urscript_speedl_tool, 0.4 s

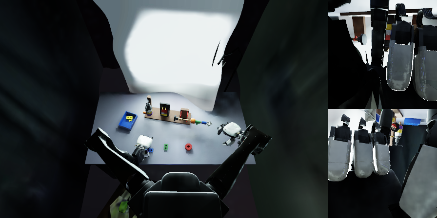R 382 1128 450, -72 66 -19, 36 12 -93, 55, tips 42 117 75, 45 35 81, 22 79 11, 36 77 -2, 48 77 -19. L -105 1237 404, 39 92 -8, 19 0 98, 29, tips 19 -100 81, 21 -46 82, 16 -73 18, 32 -72 8, 49 -71 -4. Camera 1248, 0 86 51, 100 0 0

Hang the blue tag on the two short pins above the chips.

speedl(in_tool([0.000, 0.000, 0.000, 0.00, 0.00, 0.00]), a=5) # right
rq_move(92) # right
set_thumb([0.000, 0.000, 0.000]) # right
set_index([0.000, 0.000, 0.000]) # right
set_middle([0.000, 0.000, 0.000]) # right
set_ring([0.000, 0.000, 0.000]) # right
set_little([0.000, 0.000, 0.000]) # right
speedl(in_tool([-0.001, -0.003, -0.001, 0.00, 0.01, -0.02]), a=5) # left
rq_move(220) # left
set_thumb([0.001, 0.006, -0.001]) # left
set_index([0.000, -0.005, -0.002]) # left
set_middle([0.000, 0.000, 0.000]) # left
set_ring([0.000, 0.000, 0.000]) # left
set_little([0.000, 0.000, 0.000]) # left
